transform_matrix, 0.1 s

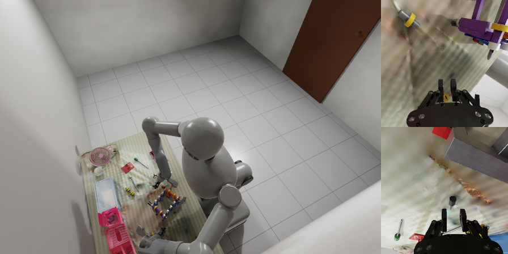R 290 -236 55, 29 -21 -93, 60 80 1, 22. L 362 136 148, -32 -28 -91, -69 -59 42, 12. Camera 327 463 1615, -26 -56 -79, -90 43 0
right matrix: -0.746 0.598 0.294 0.290 0.559 0.801 -0.213 -0.236 -0.363 0.006 -0.932 0.055; gripper: 0.022
left matrix: 0.647 -0.691 -0.323 0.362 -0.762 -0.586 -0.275 0.136 0.001 0.425 -0.905 0.148; gripper: 0.012

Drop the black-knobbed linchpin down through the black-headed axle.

right matrix: -0.745 0.598 0.295 0.291 0.559 0.801 -0.214 -0.237 -0.364 0.005 -0.931 0.053
left matrix: 0.648 -0.689 -0.325 0.361 -0.762 -0.587 -0.275 0.136 -0.001 0.426 -0.905 0.148
